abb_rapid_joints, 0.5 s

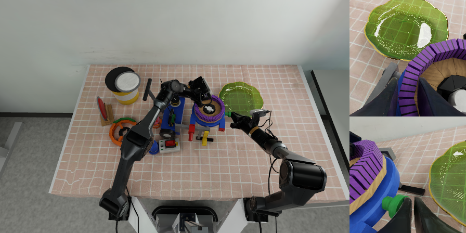R joints -8 96 -35 -54 -47 49, 403 -228 127, 81 47 -35, 35 -87 -35, 3. L joints -26 137 -134 -43 58 58, 481 -94 173, 22 -73 -64, -95 -30 1, 20. Camera -42 36 947, 47 2 -88, 1 -100 -2
T_ROB_R: MoveAbsJ [-7.8,96.2,-34.5,-53.8,-46.8,49.0], vmax, fine, tool0;
T_ROB_R: g_MoveTo 2.8;
T_ROB_L: MoveAbsJ [-25.9,136.6,-134.4,-42.7,57.7,58.3], vmax, fine, tool0;
T_ROB_L: g_MoveTo 19.6;

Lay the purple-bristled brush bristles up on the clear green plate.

T_ROB_R: MoveAbsJ [-7.8,96.0,-34.4,-54.2,-47.5,49.5], vmax, fine, tool0;
T_ROB_R: g_MoveTo 3.1;
T_ROB_L: MoveAbsJ [-27.2,128.9,-119.7,-41.3,45.8,53.6], vmax, fine, tool0;
T_ROB_L: g_MoveTo 0.0;
